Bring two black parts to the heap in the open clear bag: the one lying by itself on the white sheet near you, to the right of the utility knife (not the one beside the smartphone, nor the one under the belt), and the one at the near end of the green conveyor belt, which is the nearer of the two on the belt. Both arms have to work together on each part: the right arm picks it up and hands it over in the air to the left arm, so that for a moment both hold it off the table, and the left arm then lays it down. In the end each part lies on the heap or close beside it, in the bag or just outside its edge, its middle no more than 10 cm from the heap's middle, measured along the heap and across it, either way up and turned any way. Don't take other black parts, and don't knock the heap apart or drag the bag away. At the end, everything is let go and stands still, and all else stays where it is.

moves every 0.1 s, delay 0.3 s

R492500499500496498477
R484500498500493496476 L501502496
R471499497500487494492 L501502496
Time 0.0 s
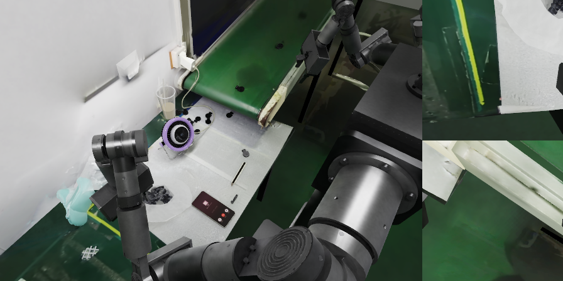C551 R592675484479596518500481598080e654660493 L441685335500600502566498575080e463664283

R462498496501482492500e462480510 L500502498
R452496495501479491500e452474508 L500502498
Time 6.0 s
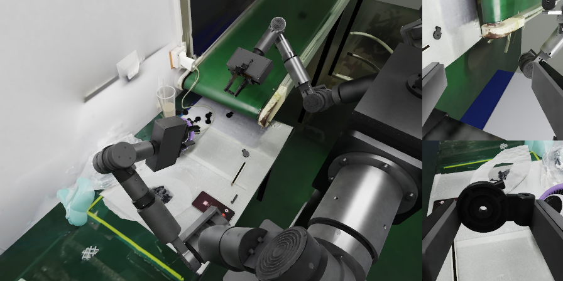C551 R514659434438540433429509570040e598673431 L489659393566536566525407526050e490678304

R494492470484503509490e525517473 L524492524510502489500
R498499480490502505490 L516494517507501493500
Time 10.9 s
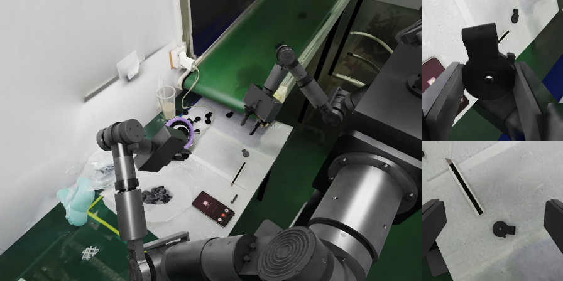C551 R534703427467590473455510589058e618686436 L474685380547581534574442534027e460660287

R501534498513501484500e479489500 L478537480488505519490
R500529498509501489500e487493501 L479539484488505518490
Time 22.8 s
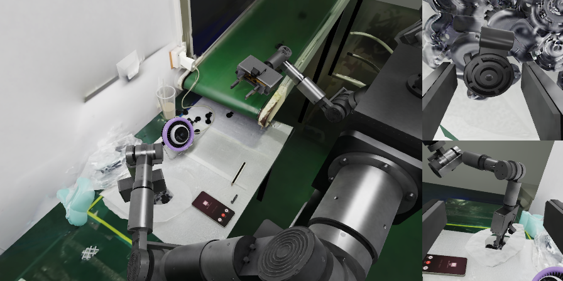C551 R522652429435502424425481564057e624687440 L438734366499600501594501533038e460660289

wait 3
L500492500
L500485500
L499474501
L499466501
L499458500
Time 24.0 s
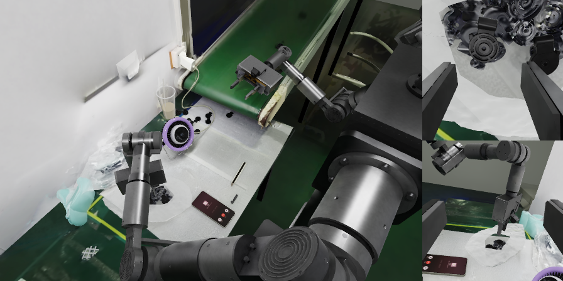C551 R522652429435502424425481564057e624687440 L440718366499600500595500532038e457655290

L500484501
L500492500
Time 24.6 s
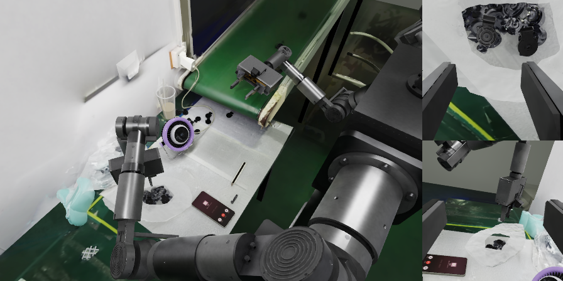C551 R522652429435502424425481564057e624687440 L440704366499600501595501532038e454650291

hold
hold
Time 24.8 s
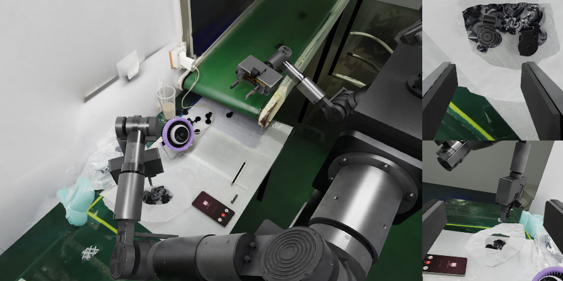C551 R522652429435502424425481564057e624687440 L440704366499600501595501532038e454650291

hold
hold
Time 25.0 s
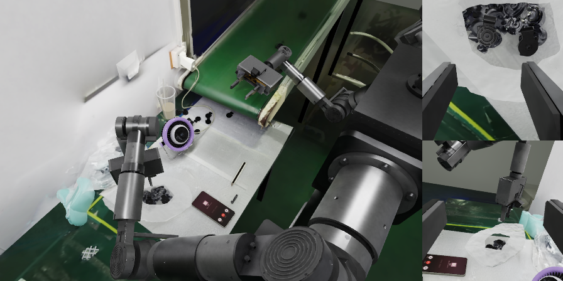C551 R522652429435502424425481564057e624687440 L440704366499600501595501532038e454650290

hold
hold
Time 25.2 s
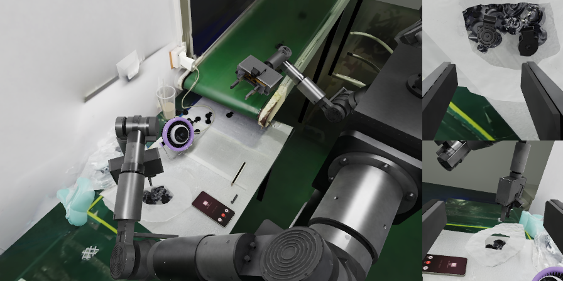C551 R522652429435502424425481564057e624687440 L440704366499600501595501532038e454650290

hold
hold
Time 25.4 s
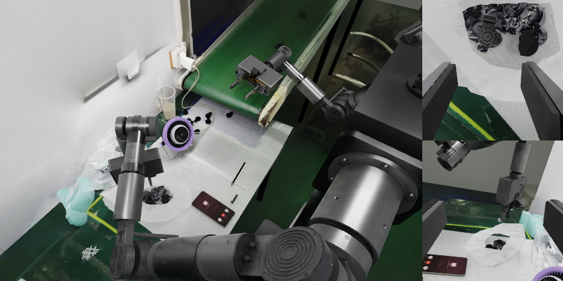C551 R522652429435502424425481564057e624687440 L440704366499600501595501532038e454650290

hold
hold
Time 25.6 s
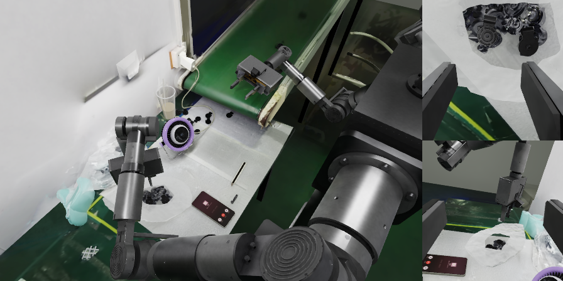C551 R522652429435502424425481564057e624687440 L440704366499600501595501532038e454650290

done
